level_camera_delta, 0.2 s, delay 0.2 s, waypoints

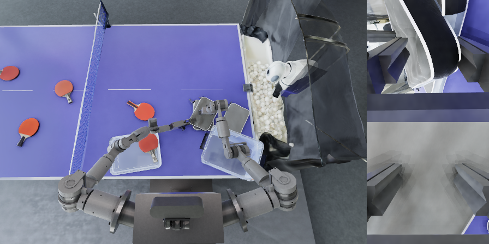R 180 1377 566, 1 97 25, 100 -1 -1, 59. L 75 1406 512, 84 40 36, -43 91 -1, 49. Camera 1448, 0 94 34, 100 0 0

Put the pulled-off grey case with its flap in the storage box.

R499486498501501501501 L500500499501501500489
